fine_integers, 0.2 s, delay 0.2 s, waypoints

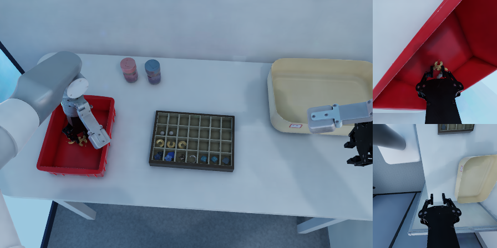R 383 -294 269, 0 -1 -100, 100 2 0, 29. L 470 392 23, -17 14 -97, -75 62 23, 25. Camera 122 37 862, 45 4 -89, 9 -100 0
38286,-29414,26857,22013,22385,-83,2949,47024,39243,2300,12823,-27427,-3144,2463

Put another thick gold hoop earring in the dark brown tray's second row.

38316,-29328,26790,22165,22278,-80,2980,47003,39117,3527,12849,-27418,-3178,1767
